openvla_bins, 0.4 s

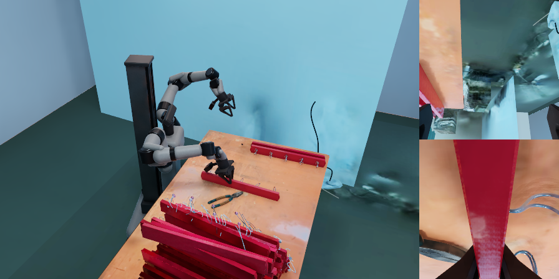R 102 205 1829, 35 85 40, 41 -52 75, 14. L 135 -168 2190, 57 75 35, 23 -55 80, 89. Base. Camera 1239, 0 -83 -56

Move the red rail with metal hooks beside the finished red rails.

127 126 125 128 126 129 0 128 128 128 128 128 128 252 128 128 128
